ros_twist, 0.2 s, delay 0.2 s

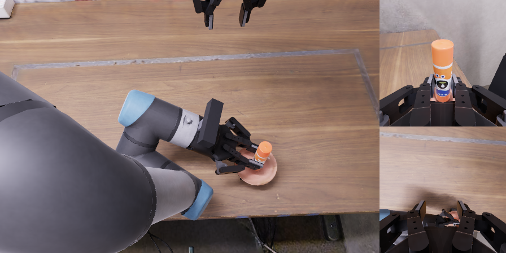R 578 -79 341, 1 0 -100, 7 -100 0, 50. L 398 -147 110, -25 -88 -39, -96 28 0, 25. Camera 155 5 752, 45 -2 -89, -5 -100 -1

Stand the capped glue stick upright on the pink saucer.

right_twist: {linear: {x: 0.000, y: 0.000, z: 0.000}, angular: {x: 0.00, y: 0.00, z: 0.00}}
right_gripper: {position: 0.050}
left_twist: {linear: {x: 0.000, y: 0.000, z: -0.011}, angular: {x: 0.00, y: 0.00, z: 0.00}}
left_gripper: {position: 0.000}
